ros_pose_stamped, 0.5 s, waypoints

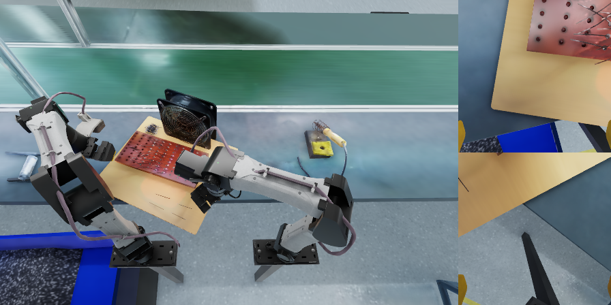R 144 -11 173, 27 0 -96, 62 -76 17, 94. L 278 388 165, 18 -12 -98, -21 -97 8, 94. Camera -160 -25 872, 53 -3 -85, -2 -100 2
right_pose: {position: {x: 0.1442, y: -0.0113, z: 0.1735}, orientation: {x: 0.930, y: 0.341, z: 0.128, w: 0.047}}
right_gripper: {position: 0.0940}
left_pose: {position: {x: 0.2775, y: 0.3884, z: 0.1651}, orientation: {x: 0.988, y: -0.103, z: 0.099, w: 0.052}}
left_gripper: {position: 0.0940}

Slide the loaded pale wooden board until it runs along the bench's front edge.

right_pose: {position: {x: 0.0987, y: 0.0838, z: 0.0582}, orientation: {x: 0.869, y: 0.483, z: 0.071, w: 0.077}}
left_pose: {position: {x: 0.2801, y: 0.4238, z: 0.0809}, orientation: {x: 0.982, y: -0.165, z: 0.035, w: 0.082}}
